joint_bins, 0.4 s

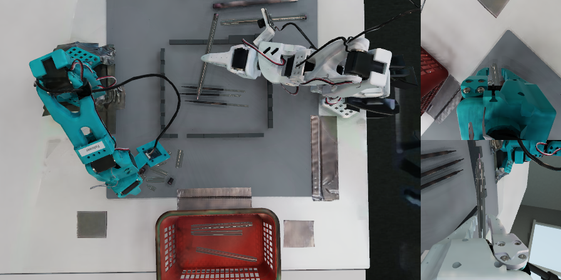R joints 12 -16 79 -40 3, 36 8 67, 14 91 -39, 6 39 92, 8. L joints 71 -6 38 39 19, -200 131 27, -29 -11 -95, 70 66 -29, 17. Camera -117 -19 865, 1 2 -100, 5 -100 -2

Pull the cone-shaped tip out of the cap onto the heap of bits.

128 128 128 128 128 0 124 116 127 139 126 37
